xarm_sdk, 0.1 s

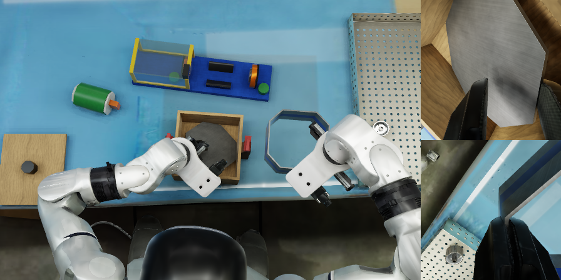R 245 -201 163, -5 2 -100, 69 72 -2, 3. L 266 28 53, 27 -28 -92, -67 63 -39, 32. Camera 81 -17 955, 24 2 -97, 10 -99 0
right.set_servo_cartesian([245.4, -200.7, 163.3, -178.7, -2.8, 136.1])
right.set_gripper_position(25)
left.set_servo_cartesian([265.6, 27.7, 52.6, -157.2, -0.8, -133.7])
left.set_gripper_position(316)

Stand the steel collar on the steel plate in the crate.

right.set_servo_cartesian([245.2, -200.7, 163.1, -178.7, -2.9, 136.1])
right.set_gripper_position(0)
left.set_servo_cartesian([263.6, 27.5, 38.6, -164.6, -1.0, -133.6])
left.set_gripper_position(401)
